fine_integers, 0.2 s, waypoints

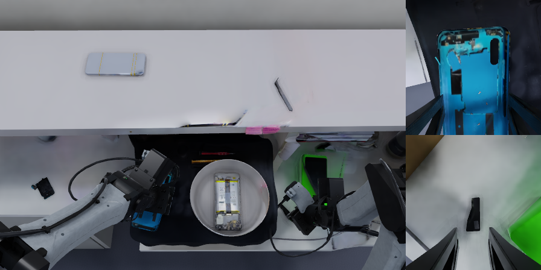R 269 -263 -108, 31 28 -91, 66 -76 -1, 36. L 271 149 48, 31 -6 -95, -22 -98 -1, 70. Camera 5 42 856, 49 -3 -87, -1 -100 3
26917,-26267,-10843,-27409,-10197,-5891,3584,27143,14918,4832,30602,-3415,4969,7003

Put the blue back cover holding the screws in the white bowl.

26943,-26265,-10833,-27409,-10196,-5912,3674,27584,12736,7580,30610,-2946,5180,2890
